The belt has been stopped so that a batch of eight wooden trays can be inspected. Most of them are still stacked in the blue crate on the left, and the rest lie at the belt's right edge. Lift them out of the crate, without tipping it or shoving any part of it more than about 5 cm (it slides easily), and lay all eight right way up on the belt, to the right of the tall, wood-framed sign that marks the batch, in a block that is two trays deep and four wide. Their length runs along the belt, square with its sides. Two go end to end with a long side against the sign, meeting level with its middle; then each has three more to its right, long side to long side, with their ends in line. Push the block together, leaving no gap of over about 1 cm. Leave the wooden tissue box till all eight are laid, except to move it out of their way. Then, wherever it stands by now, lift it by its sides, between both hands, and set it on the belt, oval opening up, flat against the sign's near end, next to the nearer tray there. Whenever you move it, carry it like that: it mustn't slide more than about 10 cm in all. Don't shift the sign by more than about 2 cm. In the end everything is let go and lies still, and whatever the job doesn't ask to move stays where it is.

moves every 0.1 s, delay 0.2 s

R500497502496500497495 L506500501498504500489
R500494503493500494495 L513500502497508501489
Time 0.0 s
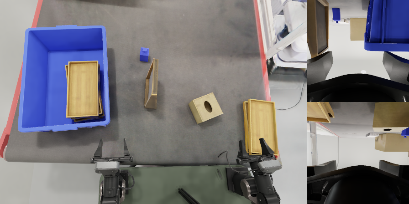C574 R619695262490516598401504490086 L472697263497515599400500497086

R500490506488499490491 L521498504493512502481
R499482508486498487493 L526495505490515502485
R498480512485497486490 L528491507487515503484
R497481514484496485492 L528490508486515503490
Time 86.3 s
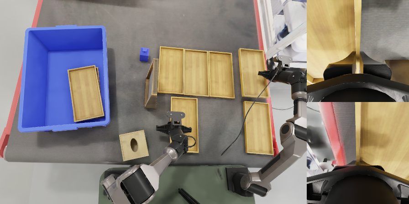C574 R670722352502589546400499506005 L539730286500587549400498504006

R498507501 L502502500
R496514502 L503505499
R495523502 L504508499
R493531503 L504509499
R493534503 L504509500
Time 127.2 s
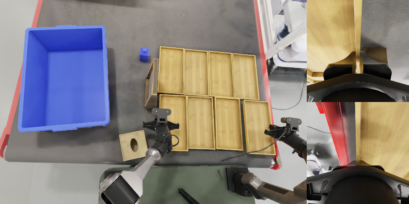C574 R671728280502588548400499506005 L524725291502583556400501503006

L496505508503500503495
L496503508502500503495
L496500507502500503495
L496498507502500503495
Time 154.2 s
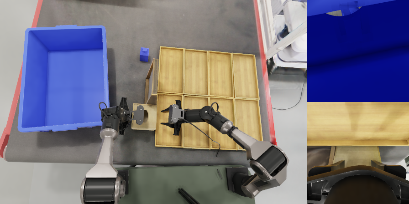C574 R528718289430571506493501400052 L486721292519597517504482598000

R529491471497498498500 L498473469507500501500
R526495474497498498500 L498481469505501501500
R524497477497498498500 L498485472505501500500
R522498479497498498500 L498488474505500500500
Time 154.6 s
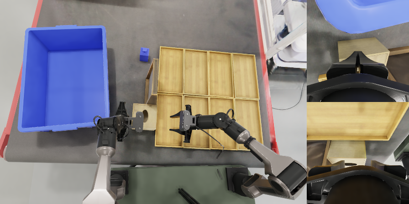C574 R536709280430571505494501400052 L485710285519595525504473596000

R519500481497499498500 L498490477504501500500
R514504486496499498500 L499493483
R512506488496499498500 L499494486501501500500
R511507489496498498500 L500495486501501500500
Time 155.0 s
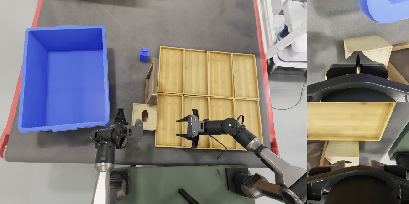C574 R542705275430571506494502400052 L485707279519593531504468595000

R510506489496498498500 L500495486502501500500
R510507489496498498500 L500496486
R509507489496499498500 L500497487501501500500
R509508490496499497500 L500496488501501500500
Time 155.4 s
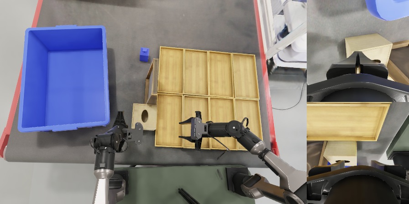C574 R545703273429570506494502400052 L485705277519592533504465594000

R509508490496499497500 L499497488
R507509492496498497500 L499498490
R505510494496498498500 L499499492
R504511495496499498500 L500500493
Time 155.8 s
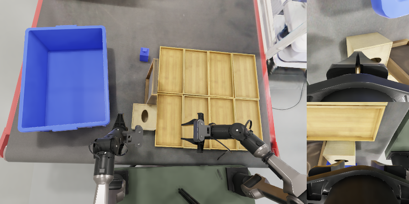C574 R547702271429571506494503400052 L485704275519592535504463593000

R503511496496499498500 L500500494
R502511496496499498500 L500500494
R502511497496499498500 L500500494
R502510497496499498500 L500501495
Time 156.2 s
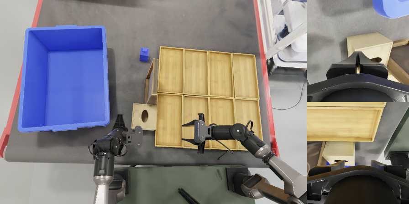C574 R547702270430571506494502400052 L485704274519592535504463593000

R501509498497499498500 L500501497
R501507499
R501505499
R501502499
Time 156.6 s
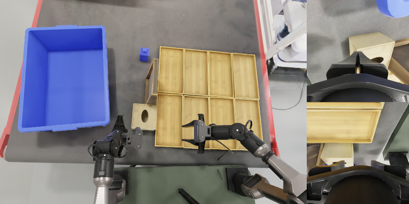C574 R547704270430571503495500400052 L485704273519592534505464593000

hold
hold
hold
hold
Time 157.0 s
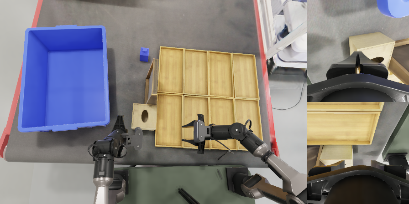C574 R548704269431572503495499400052 L485704273519592534505464593000

hold
hold
hold
hold
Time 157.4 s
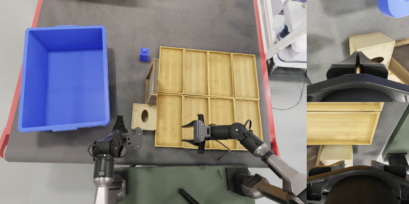C574 R548704269431572503495499400052 L485704273519592534505464593000

hold
hold
hold
hold
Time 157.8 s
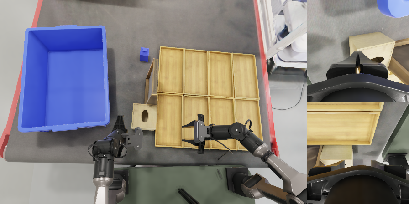C574 R548704269431572503495499400052 L485704273519592534505464593000

hold
hold
hold
hold
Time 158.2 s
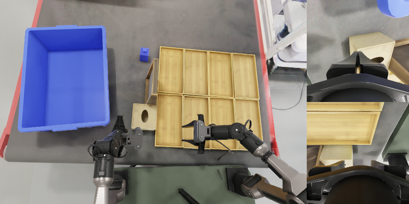C574 R548704269431572503495499400052 L485704273519592534505464593000

done
